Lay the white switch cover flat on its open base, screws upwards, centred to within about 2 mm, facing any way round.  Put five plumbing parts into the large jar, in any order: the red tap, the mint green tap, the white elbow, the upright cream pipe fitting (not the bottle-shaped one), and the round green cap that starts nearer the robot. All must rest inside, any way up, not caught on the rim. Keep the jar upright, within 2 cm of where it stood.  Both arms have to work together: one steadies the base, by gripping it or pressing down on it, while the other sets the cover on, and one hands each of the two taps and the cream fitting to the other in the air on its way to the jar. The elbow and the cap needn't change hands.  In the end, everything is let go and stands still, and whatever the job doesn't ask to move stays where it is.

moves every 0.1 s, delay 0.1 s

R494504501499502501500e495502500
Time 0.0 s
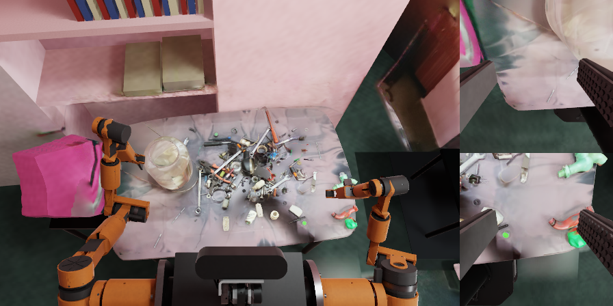C564 R603809356498597525600502500072e623790295 L404790375502600501600498504072e402769330

R478515504496506504500e481505502
R457527506493510506500e463510503
R437538505490514507500e448511502
R421544501489516507500e436510499
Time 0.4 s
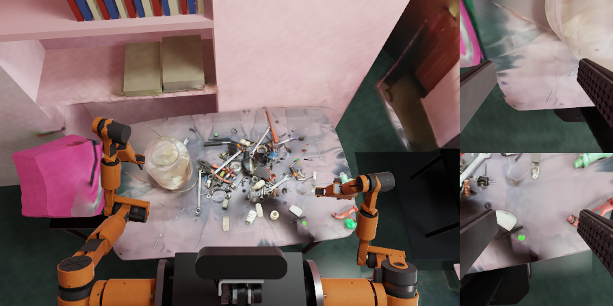C564 R588820359495598517598508483072e610793295 L404790375502600501600498504072e402769330

R409545495488515505500e427507496
R403542488489513501500e424502494
R404535482491512498500e426496490
R411525479494509497500e432492489
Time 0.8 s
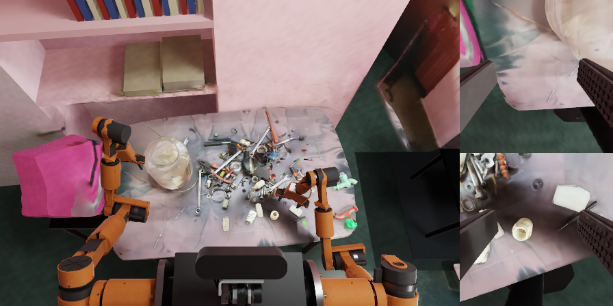C564 R554836355495600505592507461072e585795292 L404790375502600501600498504072e402769330

R424516480496506496500e443489489
R443509483498504496500e457489491
R465503489e475493493
R486500495e490497498
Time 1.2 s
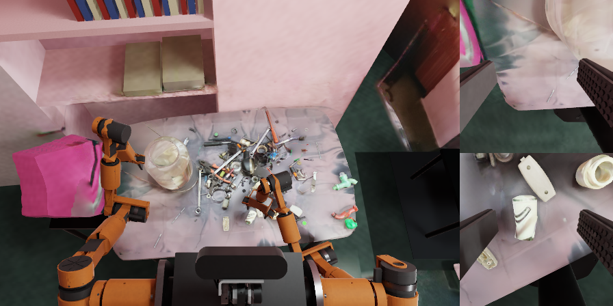C564 R524843347500600501588501453072e563792288 L404790375502600501600498504072e402769330

R498500499
hold
hold
hold
R498505499500500500482
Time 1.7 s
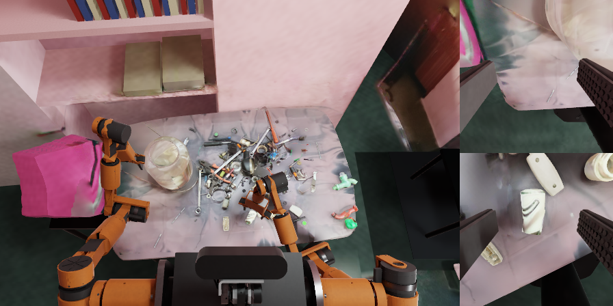C564 R524843347500600501588501453072e561791287 L404790375502600501600498504072e402769330

R497509499500500500482
R497511499499500500488
R497511500500499500500e512503508
R498510500e515503509
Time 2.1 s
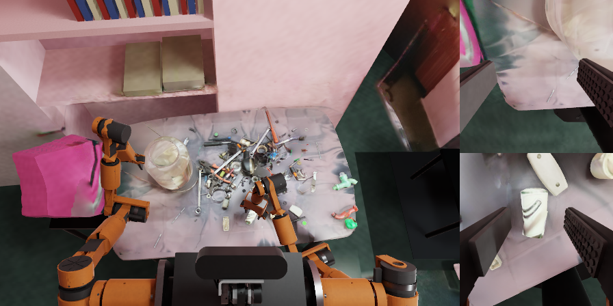C564 R522848346500600501588500453052e562792287 L404790375502600501600498504072e402769330

R499510500
R499511500
R500512499
R500512499e510502505
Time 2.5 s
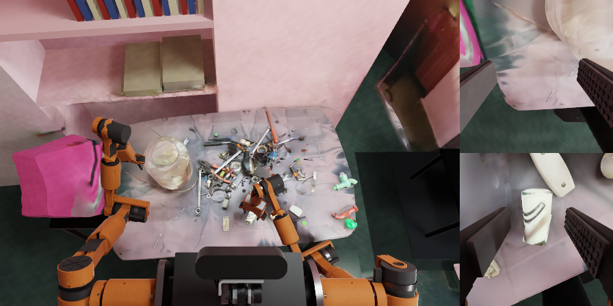C564 R522852347500600502589501454052e566793288 L404790375502600501600498504072e402769330

R500513499e511502507
R500513500
R500512500
R500507500499500499460
